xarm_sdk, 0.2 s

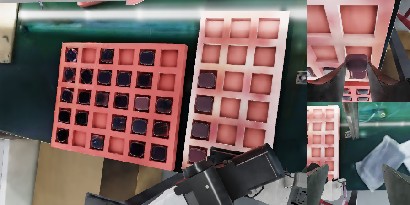R 269 -252 307, 82 -1 -57, -2 -100 -2, 87. L 209 -61 54, 4 -6 -100, -100 1 -4, 34. Camera 319 -169 723, 1 40 -92, 12 -91 -40
right.set_servo_cartesian([269.1, -251.9, 306.8, -178.5, -55.3, -2.4])
right.set_gripper_position(850)
left.set_servo_cartesian([208.7, -61.1, 53.8, -177.8, -3.5, -90.6])
left.set_gripper_position(336)

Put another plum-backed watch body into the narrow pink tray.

right.set_servo_cartesian([269.1, -251.8, 307.0, -178.5, -55.3, -2.3])
left.set_servo_cartesian([207.5, -57.8, 37.5, -179.5, -1.0, -91.5])
left.set_gripper_position(227)
